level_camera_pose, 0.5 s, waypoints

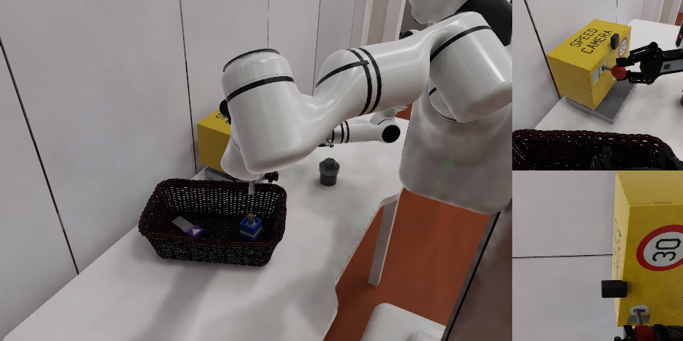R 4 582 949, -99 0 -14, 0 100 0, 27. L -4 571 776, 1 70 71, 100 4 -6, 61. Camera 731, 0 58 81, 100 0 0
R501646487401500486500600500027 L499643444501570571600504494061

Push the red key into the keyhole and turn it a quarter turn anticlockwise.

R499645488401500486500600500000 L499643444502570571600504494062
